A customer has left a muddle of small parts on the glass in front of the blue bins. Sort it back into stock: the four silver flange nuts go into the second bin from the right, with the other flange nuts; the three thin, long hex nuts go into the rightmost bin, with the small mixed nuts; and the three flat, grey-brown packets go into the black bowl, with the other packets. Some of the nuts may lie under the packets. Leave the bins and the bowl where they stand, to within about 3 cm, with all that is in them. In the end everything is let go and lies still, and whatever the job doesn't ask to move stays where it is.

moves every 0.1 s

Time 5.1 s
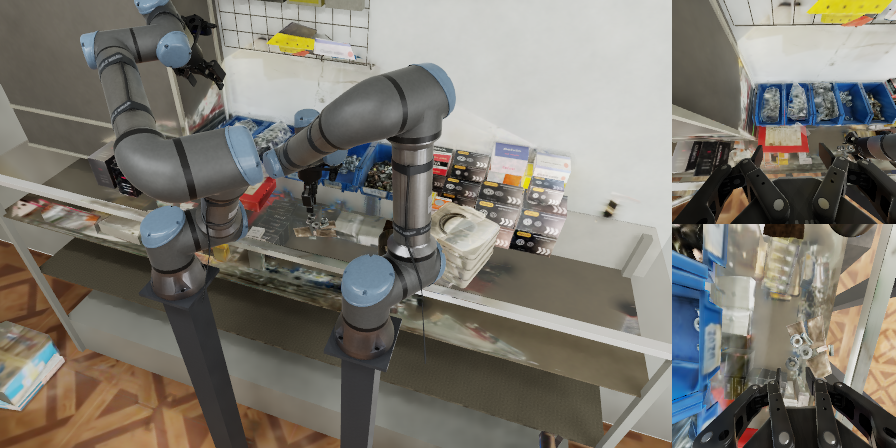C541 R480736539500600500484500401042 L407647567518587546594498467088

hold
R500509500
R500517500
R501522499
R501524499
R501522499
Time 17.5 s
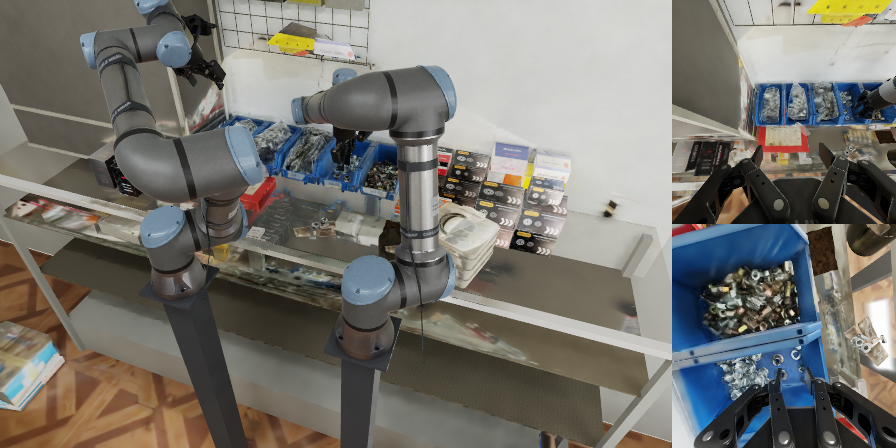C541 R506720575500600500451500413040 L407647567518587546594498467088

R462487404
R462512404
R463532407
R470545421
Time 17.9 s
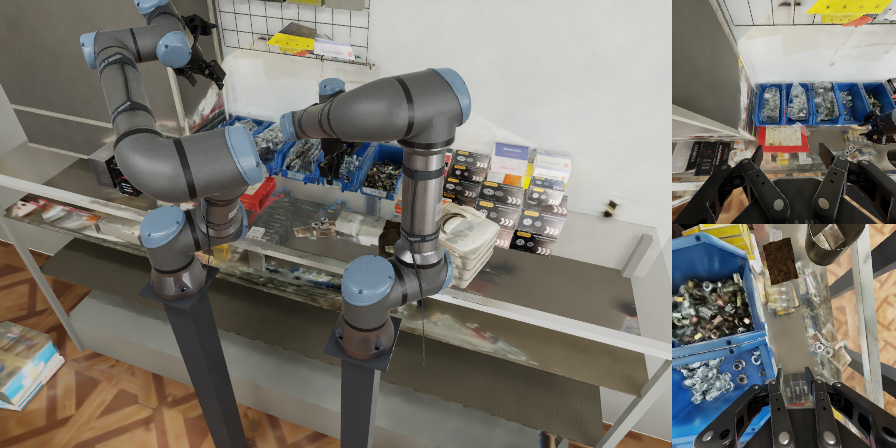C541 R496720550500600500451500413040 L407647567518587546594498467088

R475553435
R482548452
R487542466
R492530478
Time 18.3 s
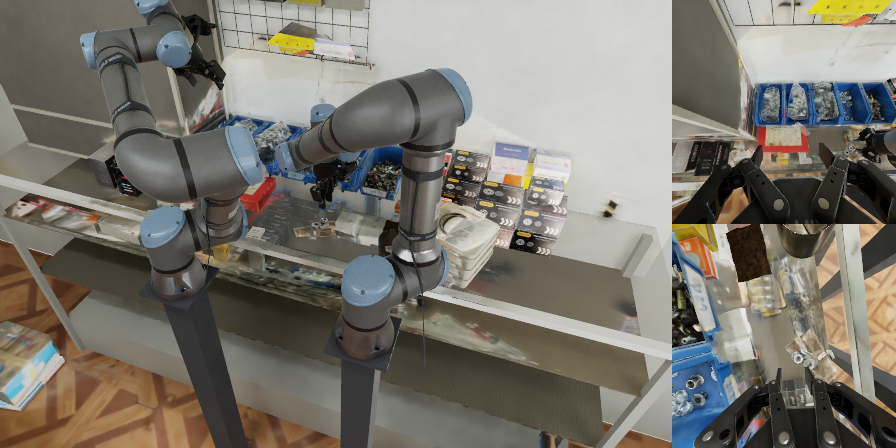C541 R491732537500600500451500413040 L407647567518587546594498467088

R495521486
R497513492
R498507496
R499504498
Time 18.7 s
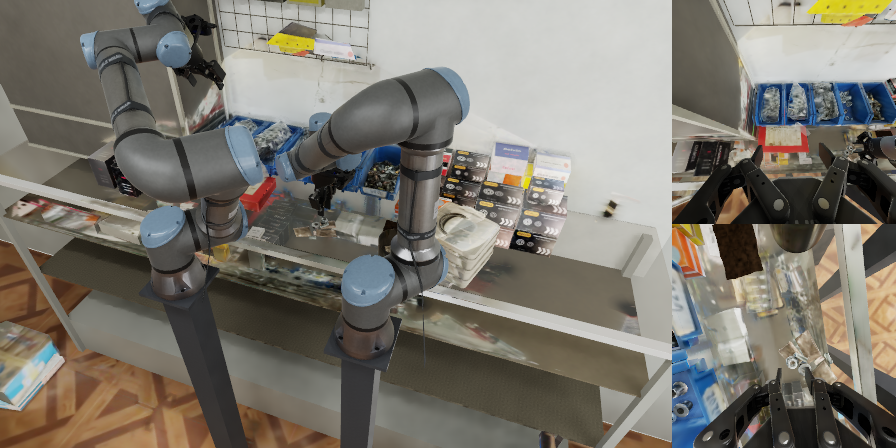C541 R490736535500600500451500413040 L407647567518587546594498467088

R499502499
hold
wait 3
R499506501
R498514501
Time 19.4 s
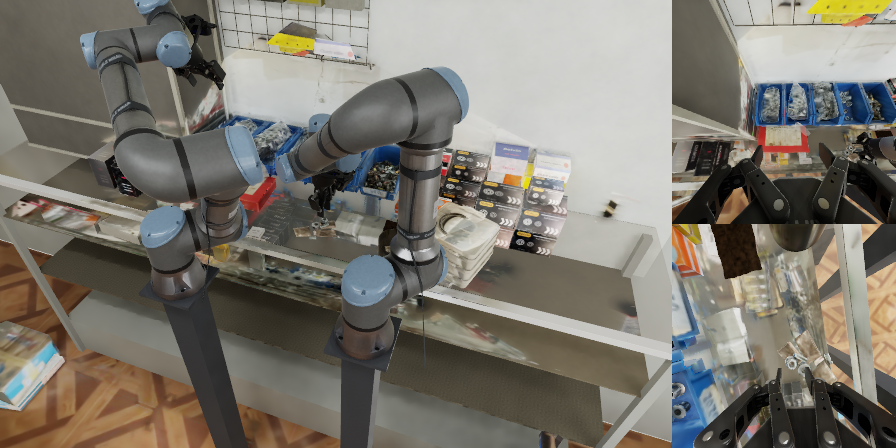C541 R490737534500600500451500413040 L407647567518587546594498467088

R498518501
R498520500
R499519500
R499517500
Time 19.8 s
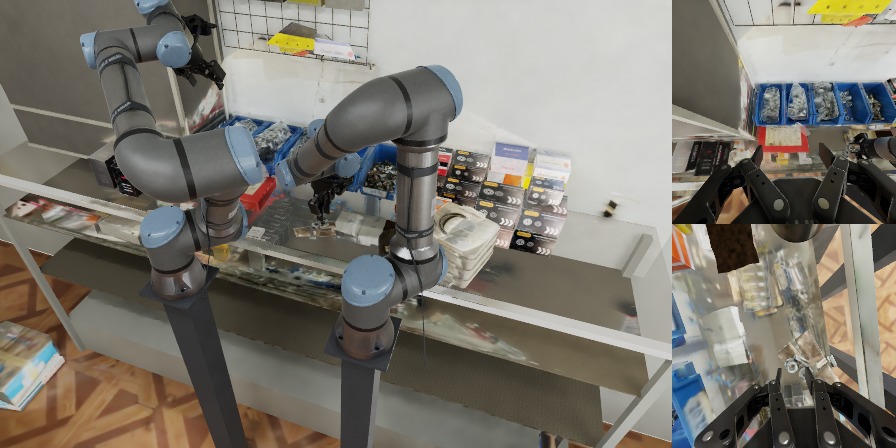C541 R489741534500600500451500413040 L407647567518587546594498467088

R500513500
R500510500
R500507500
R500504500
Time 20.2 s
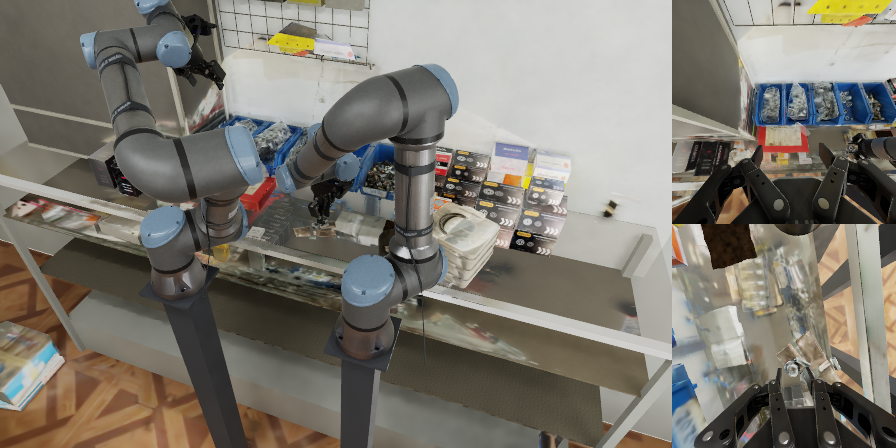C541 R489744535500600500451500413040 L407647567518587546594498467088

R500502500500500500460
R500501500500500500460
R500501500500500500460
hold
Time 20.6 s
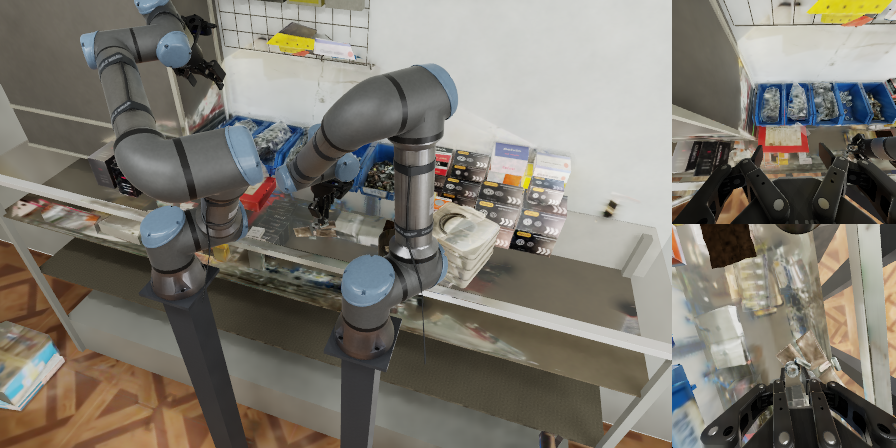C541 R489745535500600500451500413025 L407647567518587546594498467088

R500500500500500500470
R500500500500500500478
R500500500500500500478
R500490500500500500478
R500481500
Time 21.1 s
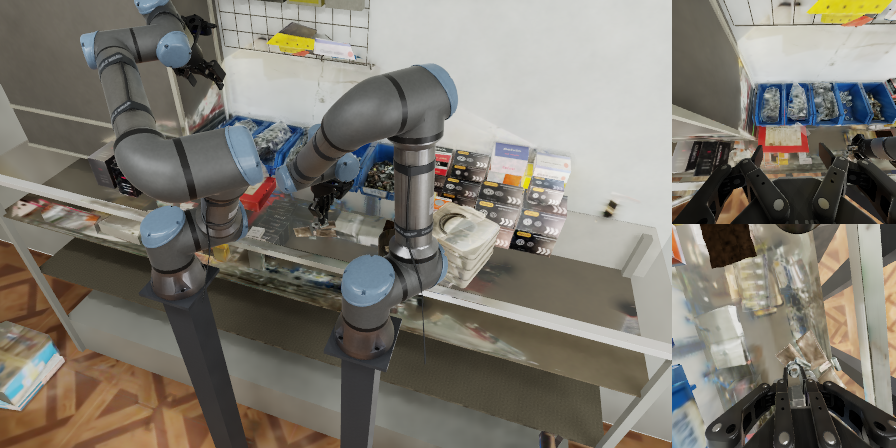C541 R489745535500600500451500413021 L407647567518587546594498467088

R501457501
R500435504
R504420517
R507410530
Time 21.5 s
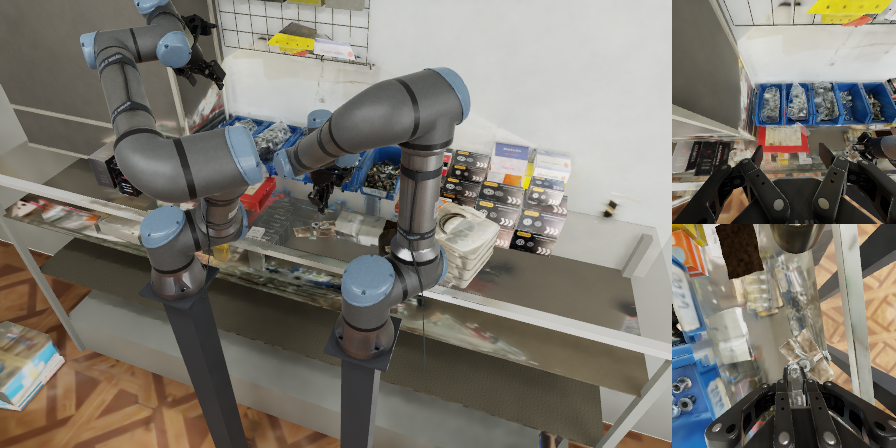C541 R489731536500600500451500413021 L407647567518587546594498467088

R513421553
R517434572
R521458588
R524479598
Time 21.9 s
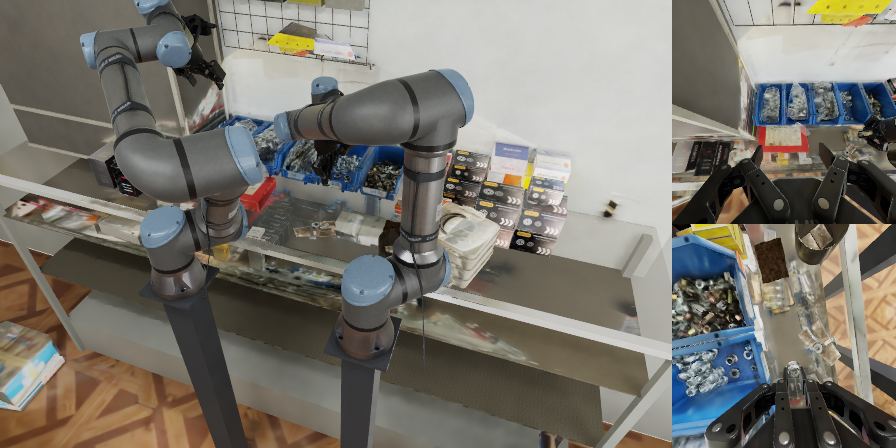C541 R492716549500600500451500413021 L407647567518587546594498467088

R524507596
R523529590
R518544570
R513551552
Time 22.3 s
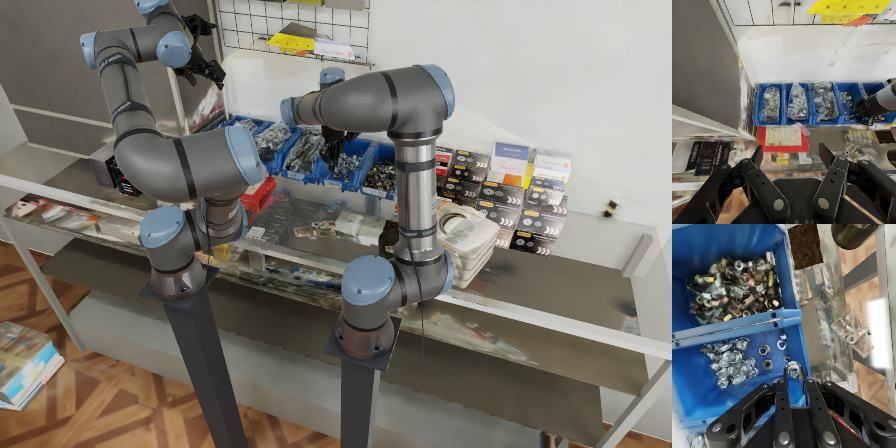C541 R498720573500600500451500413021 L407647567518587546594498467088

R509547533
R505540519
R503529511
R502521506
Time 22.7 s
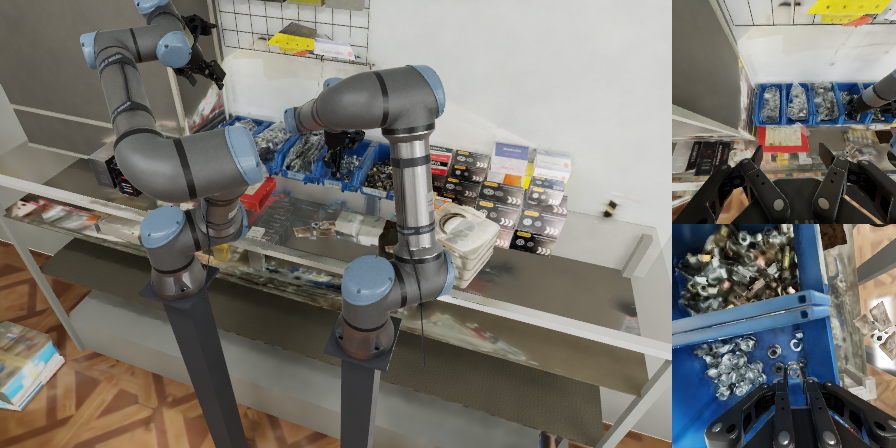C541 R499730579500600500451500413021 L407647567518587546594498467088

R502513502500500500514
R501508501500500500512
R501504501500500500512
R501502500500500500512
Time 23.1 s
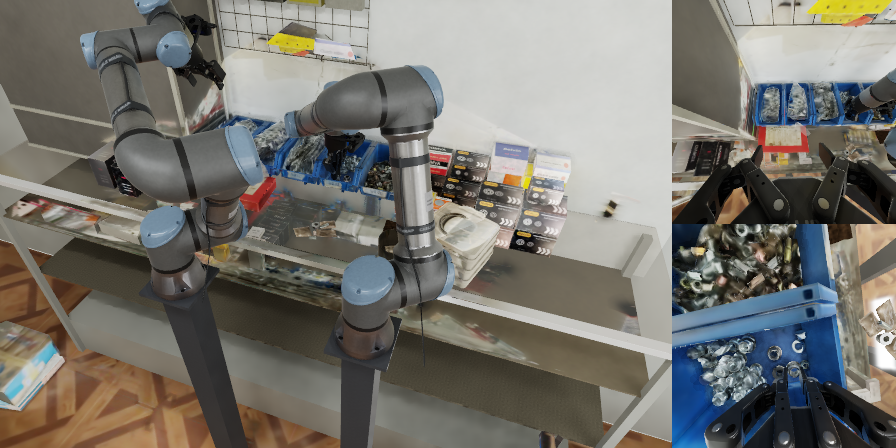C541 R499732579500600500451500413028 L407647567518587546594498467088

R501501500500500500512
hold
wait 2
R500490500
R500480499
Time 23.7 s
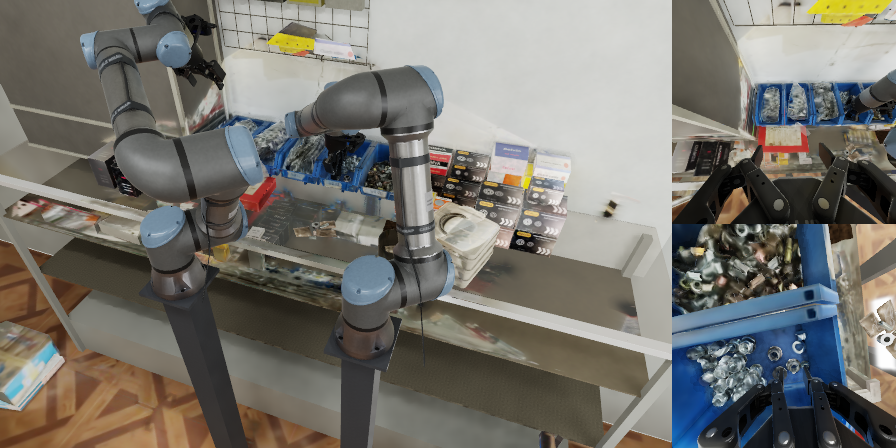C541 R500732579500600500451500413033 L407647567518587546594498467088

R498458488
R496438478
R492437453500487500492
R489442431500474500492
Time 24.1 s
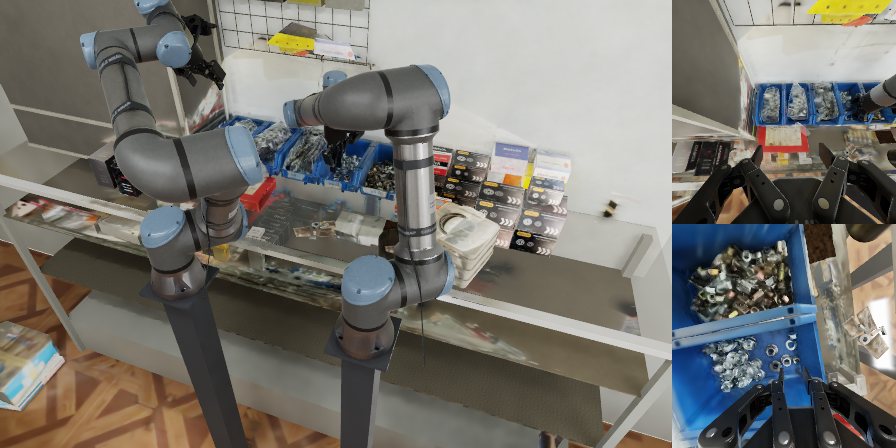C541 R499721574500600500453500412033 L407647567518587546594498467088

R487465411500455500492
R486486399500440500490
R486515399500431500500
R487538403500426500500
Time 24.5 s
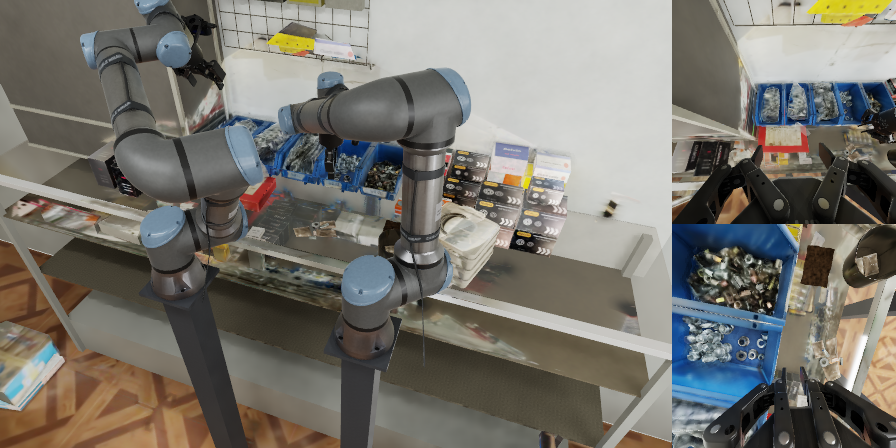C541 R496716552500600500496500400025 L407647567518587546594498467088

R489553420500436500500
R491561435500447500500
R494555453500464500500
R496546467500478501500
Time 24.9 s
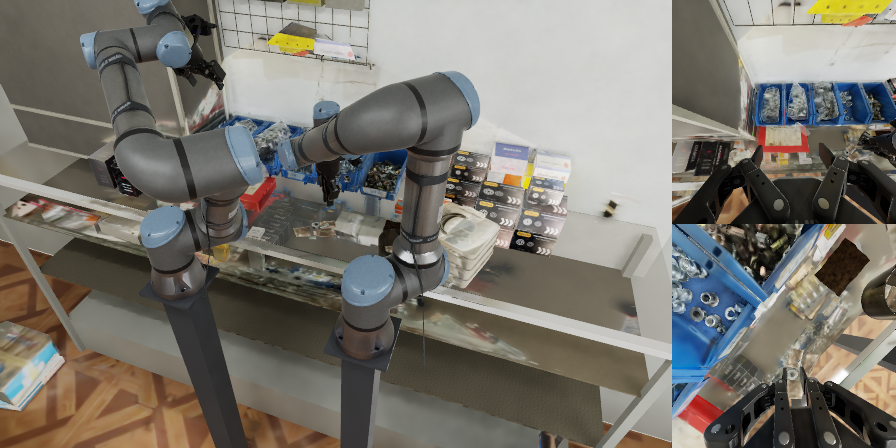C541 R494728536501600500539500408023 L407647567518587546594498467088

R497533479500488501500
R498523487500494501500
R498514492
R498508495
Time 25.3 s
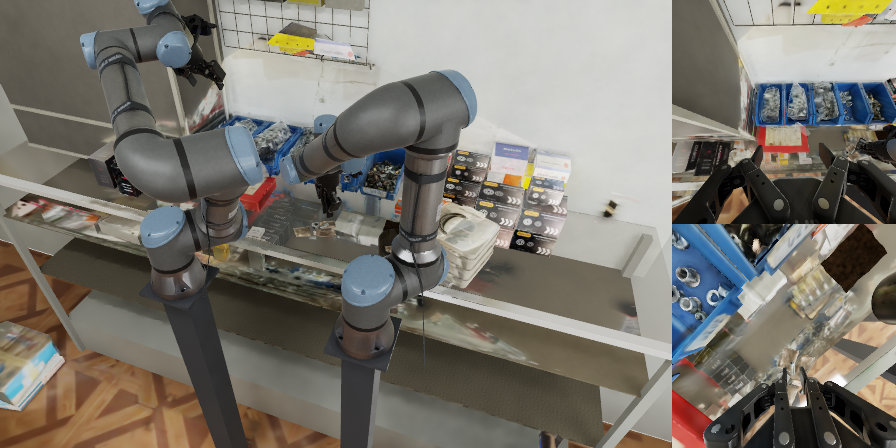C541 R493736531500600500548500412023 L407647567518587546594498467088

R498504497
R498502499
hold
hold
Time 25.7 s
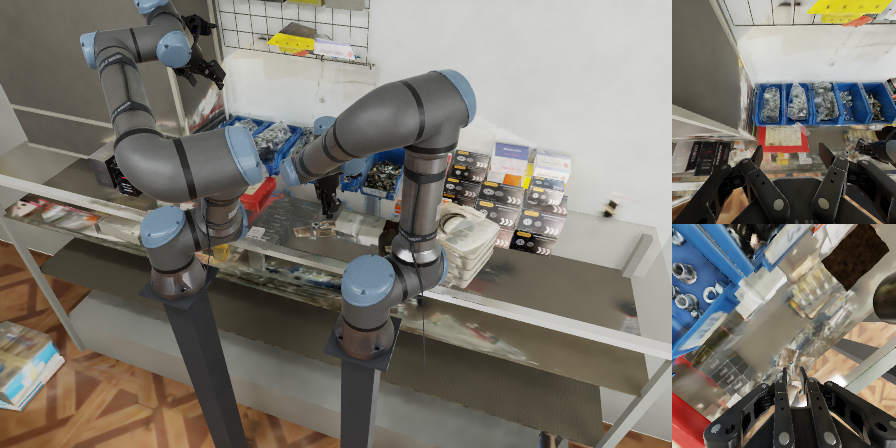C541 R493737530500600500548500412023 L407647567518587546594498467088

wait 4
R499508500
R498516500
R498522499
R498525499
R499523499
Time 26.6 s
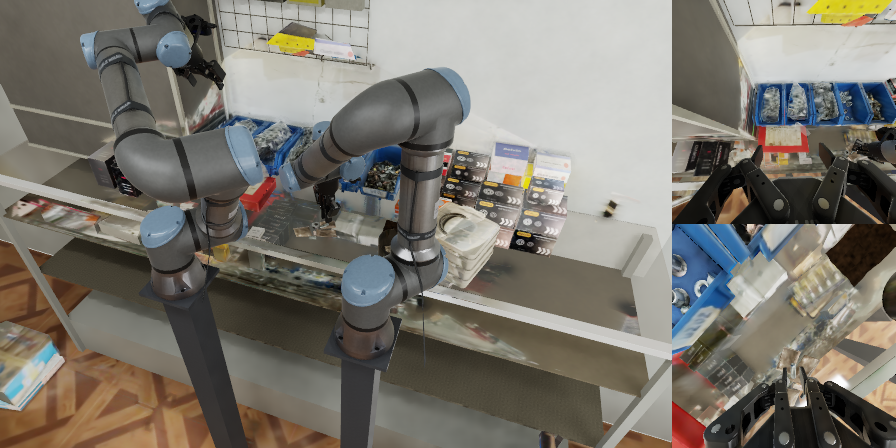C541 R492741530500600500548500412023 L407647567518587546594498467088

R500520499
R500515499
R501511500
R501507500
